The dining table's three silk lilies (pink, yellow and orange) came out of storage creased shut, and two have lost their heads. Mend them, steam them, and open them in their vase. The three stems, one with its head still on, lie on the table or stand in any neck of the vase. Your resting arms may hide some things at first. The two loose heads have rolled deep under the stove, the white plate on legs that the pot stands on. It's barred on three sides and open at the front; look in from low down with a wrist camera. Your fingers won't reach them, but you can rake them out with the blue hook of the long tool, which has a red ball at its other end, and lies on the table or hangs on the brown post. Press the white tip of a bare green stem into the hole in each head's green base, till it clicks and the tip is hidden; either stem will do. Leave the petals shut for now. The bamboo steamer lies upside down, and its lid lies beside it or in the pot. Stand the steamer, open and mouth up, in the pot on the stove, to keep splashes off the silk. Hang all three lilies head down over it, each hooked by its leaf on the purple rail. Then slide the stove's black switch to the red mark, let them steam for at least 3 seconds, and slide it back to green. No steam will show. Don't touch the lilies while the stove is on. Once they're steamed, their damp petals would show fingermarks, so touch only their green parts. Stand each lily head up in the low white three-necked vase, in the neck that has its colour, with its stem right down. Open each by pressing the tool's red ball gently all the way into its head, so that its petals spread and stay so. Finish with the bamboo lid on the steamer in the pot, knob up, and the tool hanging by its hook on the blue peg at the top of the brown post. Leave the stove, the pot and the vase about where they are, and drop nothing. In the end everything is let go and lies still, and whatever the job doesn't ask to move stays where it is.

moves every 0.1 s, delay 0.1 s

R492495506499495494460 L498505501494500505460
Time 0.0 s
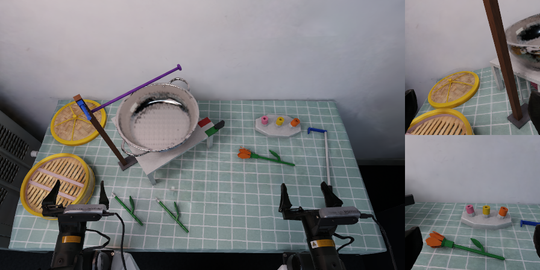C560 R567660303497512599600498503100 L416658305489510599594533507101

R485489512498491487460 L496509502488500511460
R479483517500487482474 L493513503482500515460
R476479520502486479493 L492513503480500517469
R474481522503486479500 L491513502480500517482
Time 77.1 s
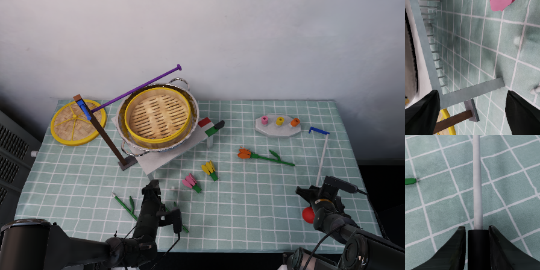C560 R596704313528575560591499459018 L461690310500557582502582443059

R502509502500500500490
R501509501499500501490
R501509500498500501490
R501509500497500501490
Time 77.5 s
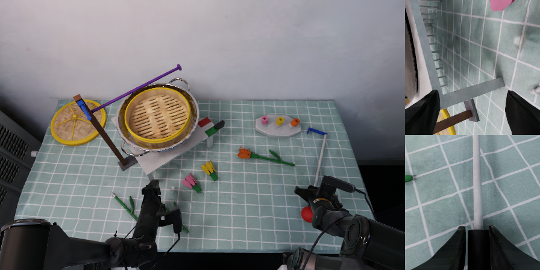C560 R596707314527576559591499460018 L461690310500557582502582443059

R502507500
R502505500
R501504499
R501503499
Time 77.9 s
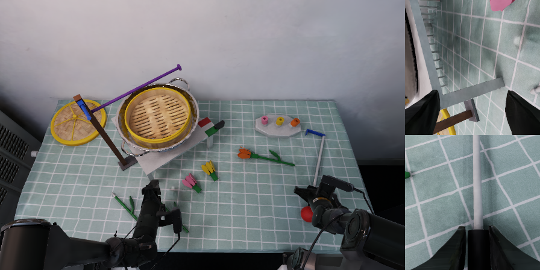C560 R596708315527577558592499460018 L461690310500557582502582443059

R501503498
R501504498
R501504498
R501503498
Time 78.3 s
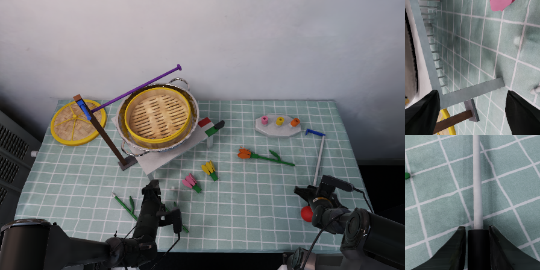C560 R596708315527577558592499460018 L461690310500557582502582443059

R501503498
R501503497
R500503498
R500503498
R501503497
R500503498
R500503498499501501520 L505502495494504504468
R500503497499501501520 L509504491489508507468
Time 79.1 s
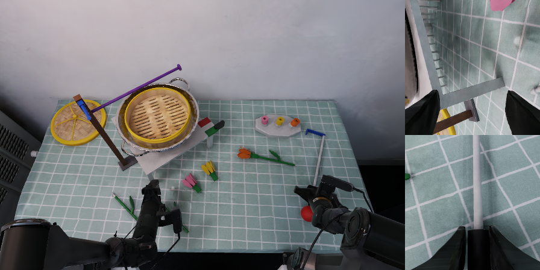C560 R596708315527577558592499460019 L461690310500557582502582443052

R500503497499501501516 L514506486484511509481
L517506484482512509500
R503486504498501501500 L517505484482512508500
R506472508497501501500 L517505484483512508500
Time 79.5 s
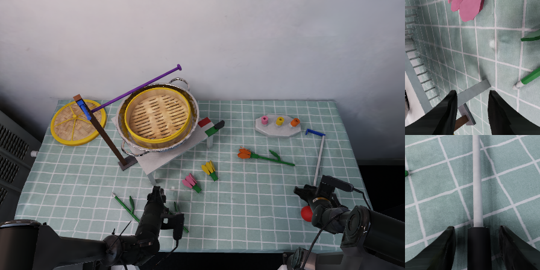C560 R596709315526577557592499460037 L465692306501569573485572432027

R505474507497501501500 L513503488487508505500
R502471502496501502500 L513502488488508504500
R500467498495500502500 L514502487487509504500
R500471497495500501500 L514501489488508503500
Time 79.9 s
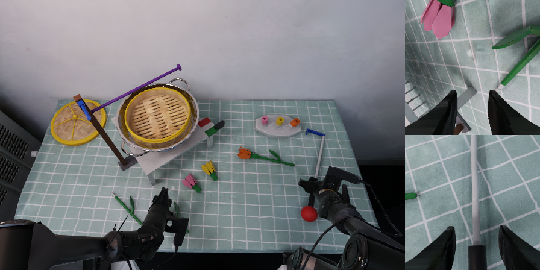C560 R598700318526579556591499459037 L468694302501579562471559425027

R499483496496500500500 L516502488487509504500
R499494496 L517502486485510505500
R486499504498495501500 L518503485485511506500
R472499513498489502500 L516504485485511506500
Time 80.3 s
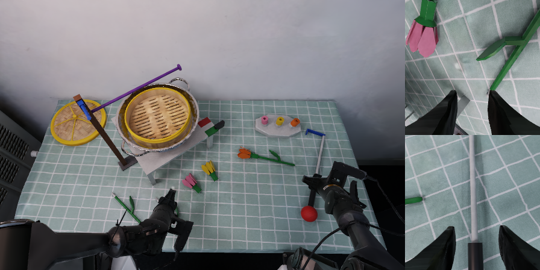C560 R598694317525581553591499458037 L471694298500587550459546421027

R465500518497485502500 L514504488487509505500
R461502516496484502500 L512504489488508506500
R458504514495484502500 L511503489488508506500
R458504512495484502500 L511503489488508506500
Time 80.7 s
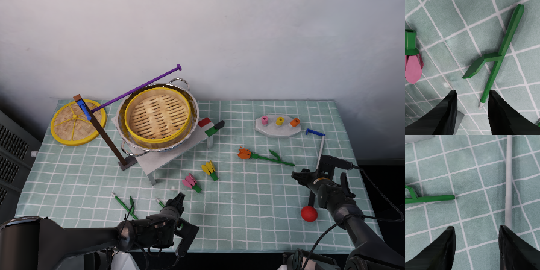C560 R587694323515583554596501472037 L475696294498593538448531420027

R457504510495485501500 L511503489488508506500
R456504508495485501500 L512503489488508506500
R455504506495485501500 L512503489487508506500
R455504504495485500500 L511502489487508505500
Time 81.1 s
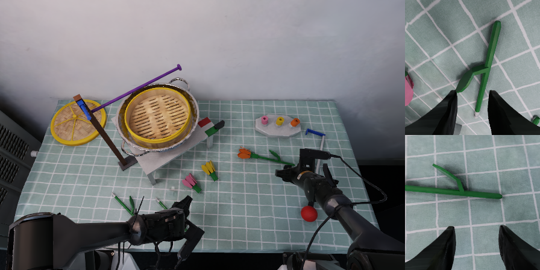C560 R573696328504585552599502489037 L478697290493596526439516422027

R455504501495485499500 L511502488488508505500
R455504500496485499500 L511502488488508505500
R470503499497490499500 L509501492491506504500
R470502497497490498500 L506500496495503501500
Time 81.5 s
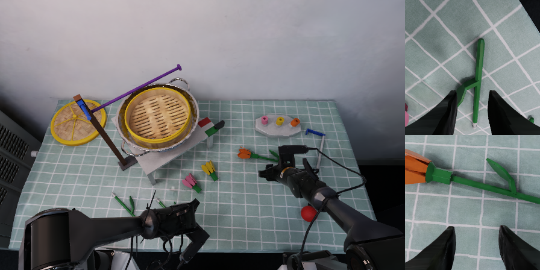C560 R558697329496587549600502506037 L480698286487598515432502427027

R466503495497488498500 L504499499
R458503494496486497500 L504499500
R470502495497490497500 L504499500
R470502494498490497500 L504499500
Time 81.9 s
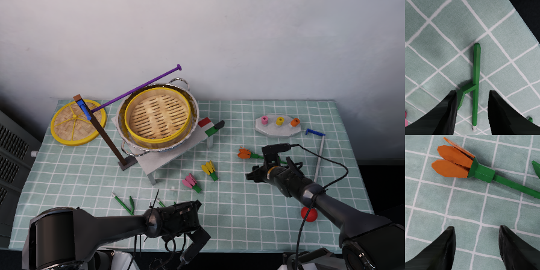C560 R547698329490588546598501519037 L481699286486598513430500428027

R467502492499489496500 L503499500
R460502490499487495500
R471501492499491496500
R472501491500491496500
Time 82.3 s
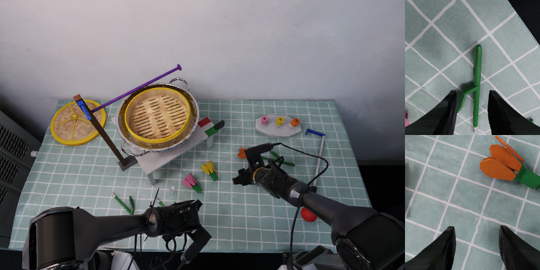C560 R535699327487589543595498531037 L481698286487598512431500428027

R468501490501490496500
R464500488502489495500
R472499491502492496500
R478499492502493496500
